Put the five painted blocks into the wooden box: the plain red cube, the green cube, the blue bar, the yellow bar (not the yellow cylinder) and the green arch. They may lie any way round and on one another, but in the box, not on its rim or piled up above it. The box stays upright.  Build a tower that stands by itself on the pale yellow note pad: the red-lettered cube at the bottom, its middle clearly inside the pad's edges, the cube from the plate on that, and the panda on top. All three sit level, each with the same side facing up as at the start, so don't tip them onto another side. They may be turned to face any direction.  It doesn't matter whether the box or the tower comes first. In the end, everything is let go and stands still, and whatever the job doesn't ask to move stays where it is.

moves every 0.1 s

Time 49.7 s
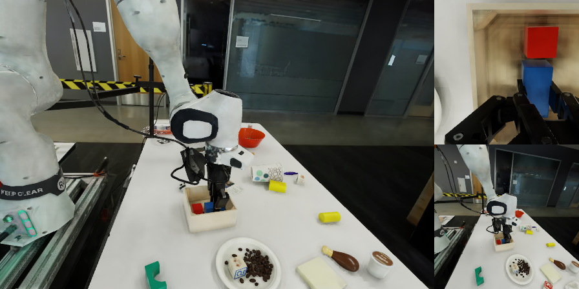C524 R506615380500600500471500596029e432463367

R501501502
hold
hold
hold
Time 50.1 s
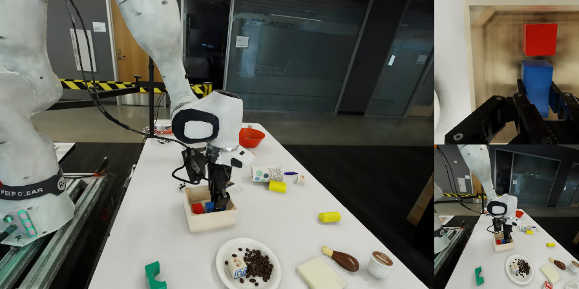C524 R507615380500600500471500596029e432463367

hold
hold
R499499500500500500516
R499499500500500500516
R499499500500500500516
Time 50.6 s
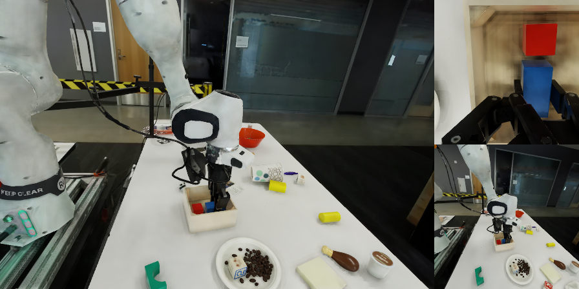C524 R507615380500600500471500596041e432463367

R499499500500500500509
R497475500
R494451499
R490431492500498500500
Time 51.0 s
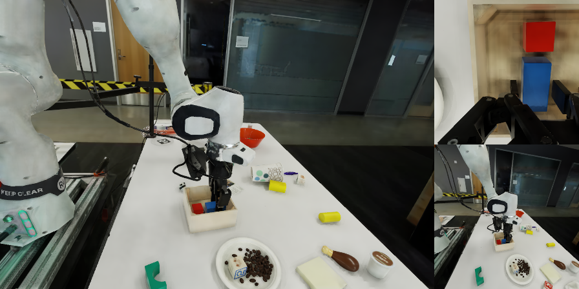C524 R507611380500600499471501596045e428462367

R485418485501497500500
R476431474501495500540
R469450464501494501540
R464468457501494501540
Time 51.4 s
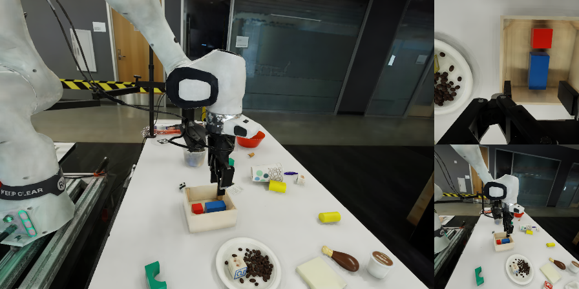C524 R505592373502600498468502595063e412455365

R469483468502495502531
R470491468502495502522
R470495467502495502512
R469496462502494502500
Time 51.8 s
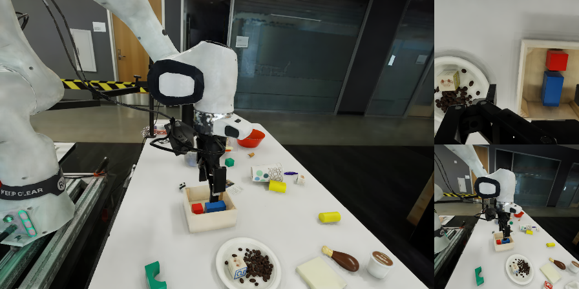C524 R499590362501600498465502594089e404454363

R474495469502495501500
R474494468502495501500
R473494466502495500500
R471494461501494500500
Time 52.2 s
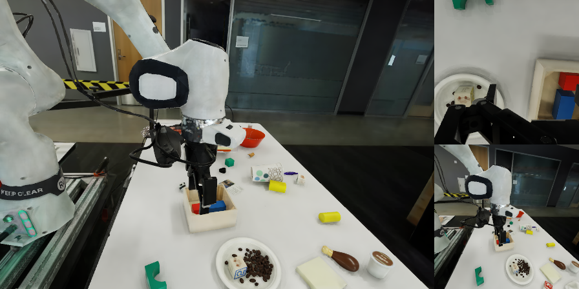C524 R493590352500600499463501593089e400453361

R475494469501495500500
R475495467501494500500
R475495466501493500500
R472496460500493500500
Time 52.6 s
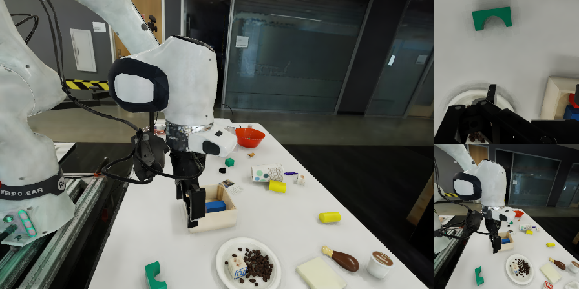C524 R488590344500600500461500592089e396453360

R476496468500494500500
R476503469500494500500
R477509469501494500500
R477514466500493499500
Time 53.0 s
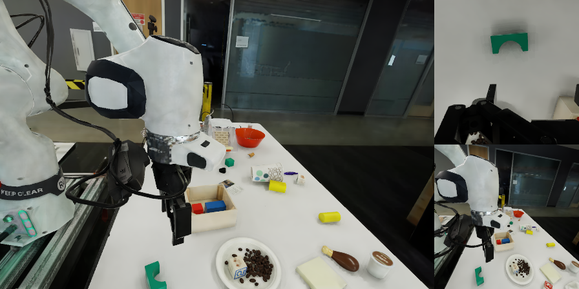C524 R481591332499600500457499590089e394453358

R482513471500494499500
R487518479500495499500
R493521487500495499500
R495523490500495499500
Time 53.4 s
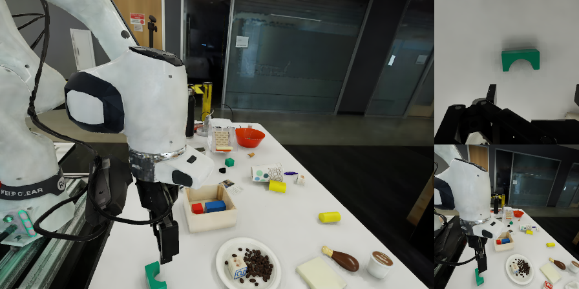C524 R478596327499600500455499589089e396453357

R496523492500495499500
R497520492500496499500
R498516494500497499500
R498513495501497499500
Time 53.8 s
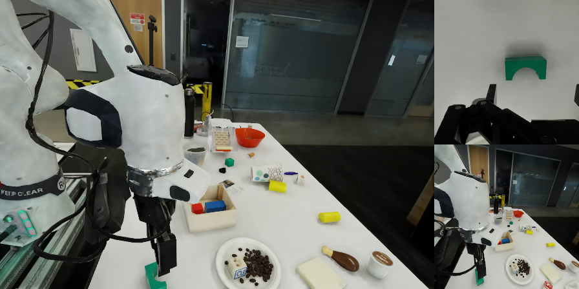C524 R477601325499600499453500588089e401453356

R499512496501497499500
R499511496501497499500
R499511496501497499500
R499509497
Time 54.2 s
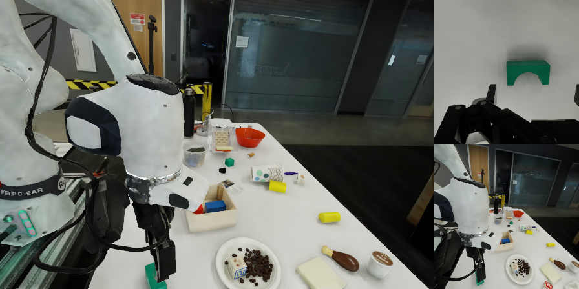C524 R476604324498600499452500588089e404454355

R500506497
R500503498
R501502499
R501501499
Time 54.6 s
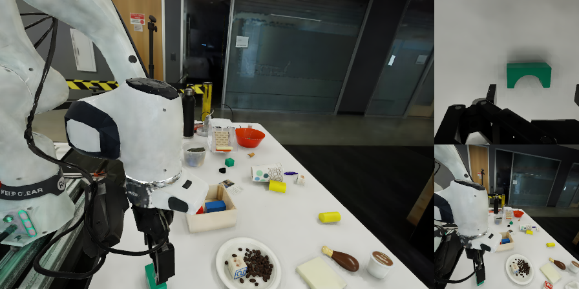C524 R476605324498600499451500587089e405454355

R501501499
hold
hold
hold
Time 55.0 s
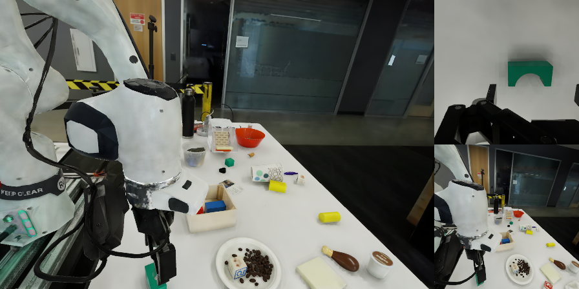C524 R476605324499600500450499587089e406454355

hold
hold
hold
hold
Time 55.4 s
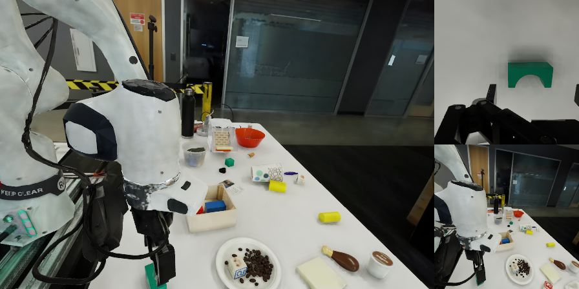C524 R476605324499600500450499587089e406454355

hold
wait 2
R501510499
R501518498
R500522498
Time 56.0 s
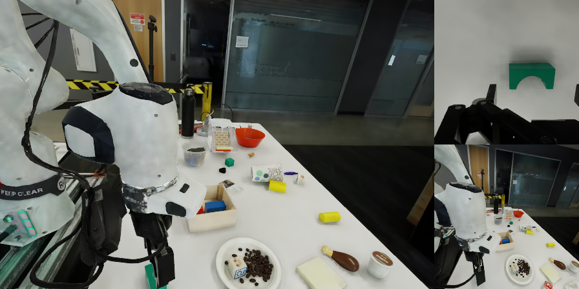C524 R476607323500600501450500587089e408455355

R501524499
R502523500
R504520502
R506517502
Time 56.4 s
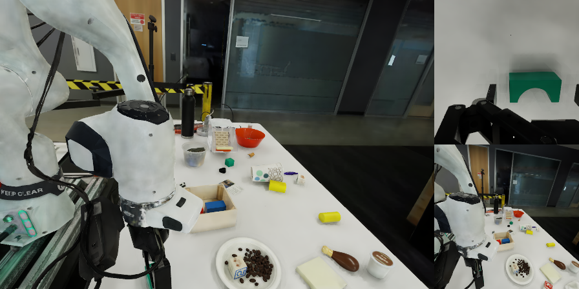C524 R475613323500600500451500587089e415456354

R507514502
R508512502
R508510501
R505506502
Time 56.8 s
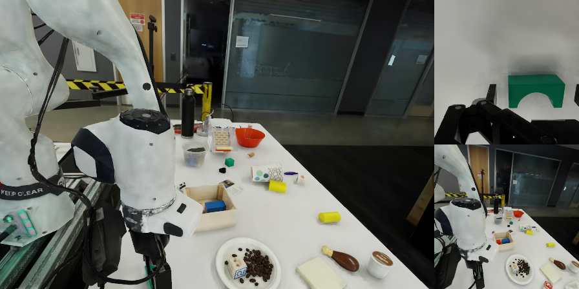C524 R475616323500600500450500587089e419458354

R503502502
R503500502
R504499502
R504499502
R504499502
R504499502
R504499502
R504499502
R504499502
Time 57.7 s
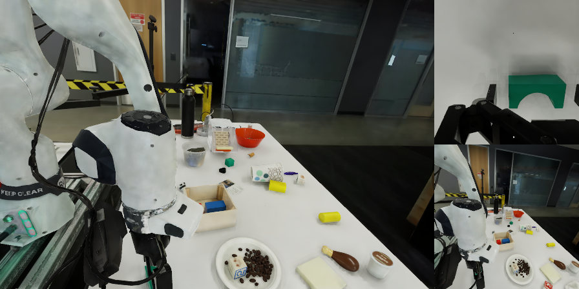C524 R475616323500600500450500587089e419458354

R502500502
hold
hold
hold
hold
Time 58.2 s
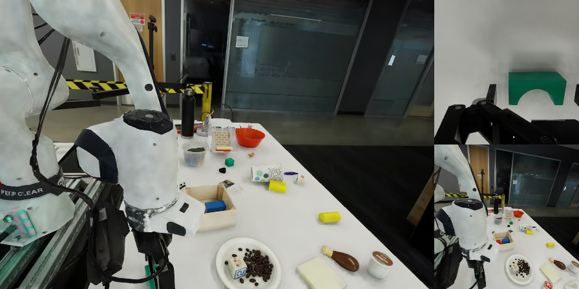C524 R476616324500600500449500586089e419458354

R499501500500500500460
R499501500500500500460
R499501500500500500460
R499501500500500500460
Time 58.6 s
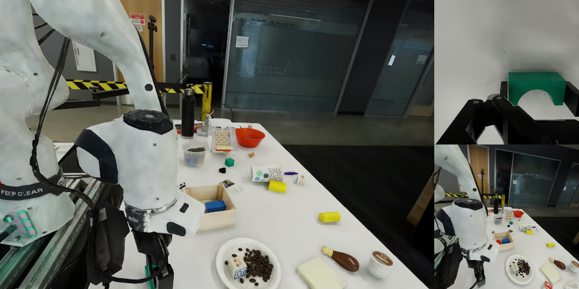C524 R476616324500600500449500586062e419458354

R499500500500500500460
R499500500500500500460
R498478501500500500460
R496455502500500500460
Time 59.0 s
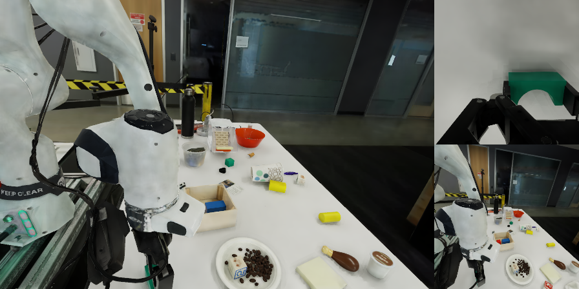C524 R476615323499600500449500586060e417457354

R498442505501492500490
R501435509501484498490
R506440518501478498490
R510449526501474498490
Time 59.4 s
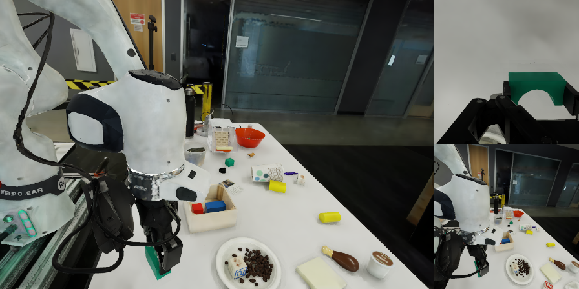C524 R478600326499600499437500578060e402454356

R513463533502471499490
R517474537501470500490
R520484539501469500490
R522490539500469500490
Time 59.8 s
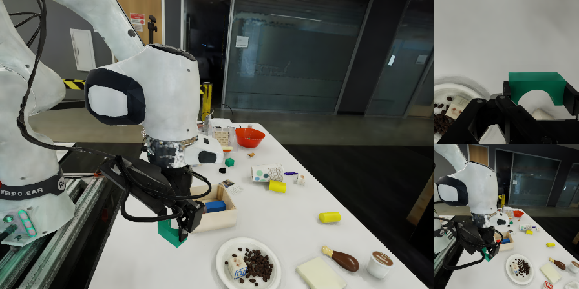C524 R482593335500600500420500560060e395453357

R523494539501470501490
R524496539501470501490
R526498539501470501490
R527499539501470501490
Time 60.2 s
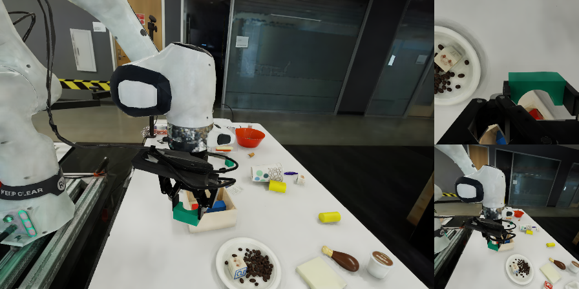C524 R490592349501600499405501530060e398453358

R528500539501470502490
R528501538501471502490
R521501527501479502490
R519503524501481502490
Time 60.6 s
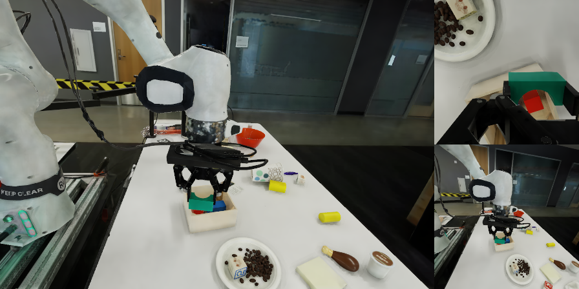C524 R497592359501600499400501505060e404454361

R517503521501481502490
R516503521501482501490
R513502517501486501490
R511505514501488501490
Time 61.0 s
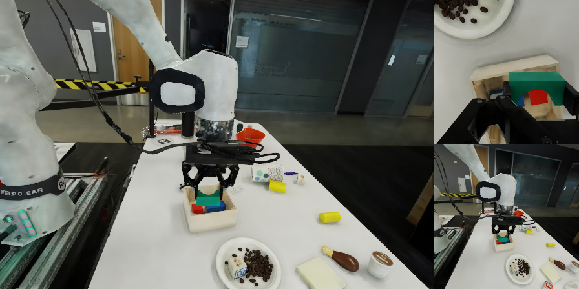C524 R500594365500600499401500489060e409454362

R509507511502489501490
R509508510502489501490
R509508509502490500490
R509507508501491500490
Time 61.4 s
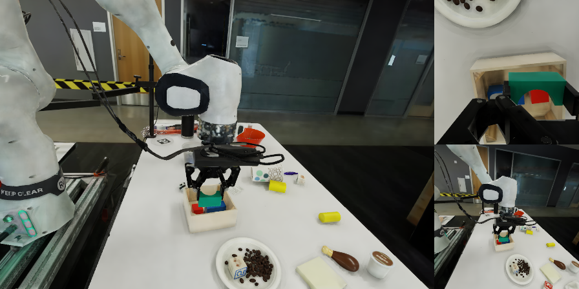C524 R501596367498600499402498480060e412455364

R510506508501492499490
R510506508501492498490
R510505508502493498490
R509504506502495498490
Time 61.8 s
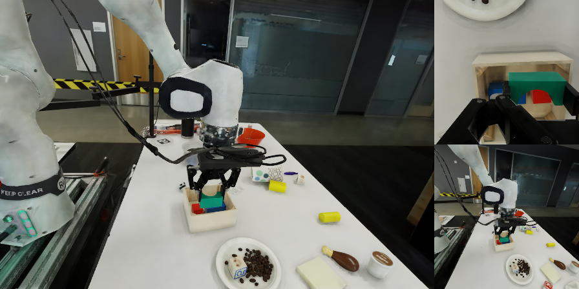C524 R502598369498600499403498475060e414456365

R508502504502496498490
R508500503501497498490
R507499503501498498490
R507499503502498498490
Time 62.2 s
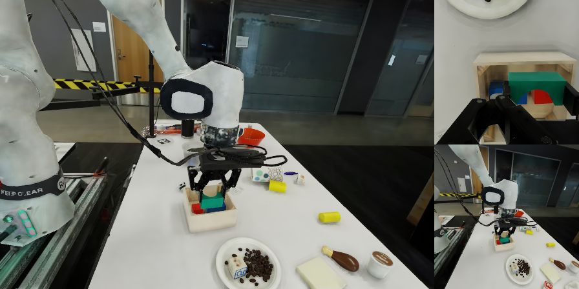C524 R502599369498600499404498473060e415456365

R506499502
R505499502
R503500501
hold
